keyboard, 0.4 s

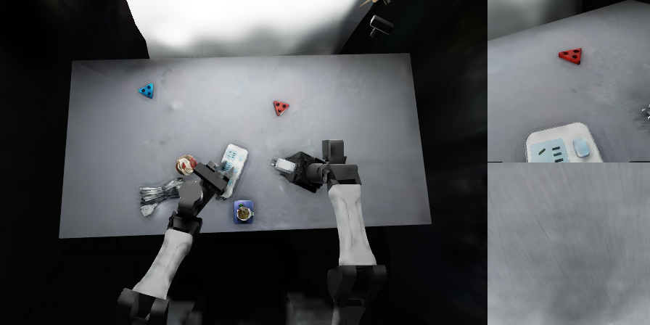R 135 894 120, -41 90 14, -34 -1 -94, 51. L -52 868 116, 58 33 75, 79 1 -61, 26. Camera 910, 0 99 15, 100 0 0

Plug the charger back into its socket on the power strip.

L> x1
